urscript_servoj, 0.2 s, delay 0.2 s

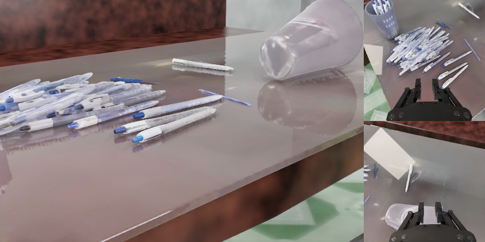R joints -32 15 -4 -117 2 30 11, 353 -169 188, 74 27 -61, 35 -94 1, 19. L joints 55 24 -22 -113 -13 6 -34, 247 311 179, 69 -35 -63, -46 -89 -1, 20. Camera -132 496 160, 74 -60 -30, -63 -77 -1
servoj([-0.5661, 0.2559, -0.0763, -2.0413, 0.0367, 0.5231, 0.1973]) # right
rq_move(186) # right
servoj([0.9640, 0.4162, -0.3821, -1.9680, -0.2213, 0.1114, -0.6018]) # left
rq_move(186) # left

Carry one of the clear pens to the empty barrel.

servoj([-0.4202, 0.3698, -0.2716, -1.9593, -0.0625, 0.5640, 0.3254]) # right
rq_move(203) # right
servoj([0.8629, 0.6001, -0.2776, -1.8507, -0.1227, 0.0391, -0.7286]) # left
rq_move(201) # left
